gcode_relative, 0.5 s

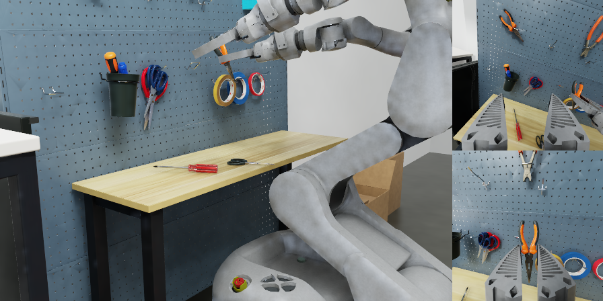R 522 4 304, 97 15 -20, 16 -98 7, 43. L 358 267 343, 94 2 -35, 13 -95 30, 119. Camera -427 1167 339, 62 -75 -21, -77 -63 -1

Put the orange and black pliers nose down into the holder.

T1 G91 G1 X45.5 Y40.6 Z63.1 A5.3 B-17.9 C-4.2 S36.7
